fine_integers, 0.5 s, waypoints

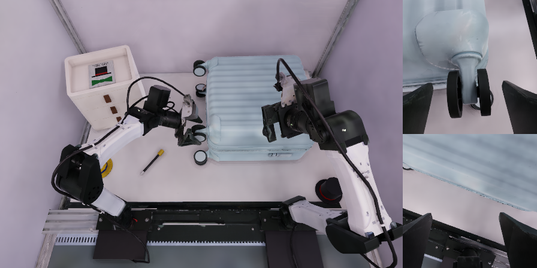R 207 -227 347, 66 25 -71, 36 -93 0, 84. L 277 19 211, -1 -92 -40, -100 3 -5, 85. Camera -198 -24 971, 52 4 -85, 1 -100 -4
20656,-22731,34660,-27357,-5099,-11251,8392,27666,1872,21116,14641,-15584,10100,8491

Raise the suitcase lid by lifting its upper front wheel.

20644,-22693,34657,-27285,-5083,-11367,8507,27540,2127,19765,15212,-15383,9876,8516
